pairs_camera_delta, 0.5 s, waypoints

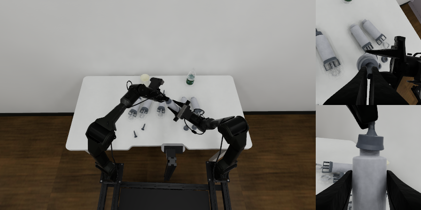R 85 1 1022, -76 -51 40, 60 -80 11, 43. L 42 -38 955, 63 15 76, 72 25 -65, 6. Camera 1079, 0 -50 -87

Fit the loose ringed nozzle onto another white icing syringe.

R: position x=+0 y=+0 z=+0 rotation rx=-0.1 ry=+0.2 rz=+0.3 grip=-13 | L: position x=+1 y=+3 z=+8 rotation rx=-0.7 ry=-0.9 rz=+0.8 grip=-6
